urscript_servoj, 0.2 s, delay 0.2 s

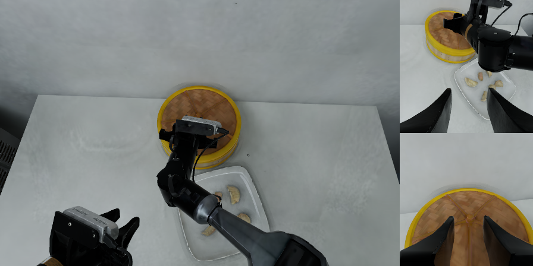R joints 52 128 -102 -78 56 104, 474 26 172, 91 -15 -39, -16 -99 -1, 34. L joints -36 45 -45 -1 41 -21, 206 144 277, 64 -45 -63, -36 -89 27, 40. Camera 149 0 777, 43 1 -90, 2 -100 -1
servoj([0.9097, 2.2341, -1.7727, -1.3593, 0.9824, 1.8219]) # right
rq_move(169) # right
servoj([-0.6336, 0.7889, -0.7928, -0.0151, 0.7242, -0.3631]) # left
rq_move(155) # left

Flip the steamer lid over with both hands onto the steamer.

servoj([0.9067, 2.2275, -1.7714, -1.3434, 0.9914, 1.7973]) # right
rq_move(166) # right
rq_move(156) # left
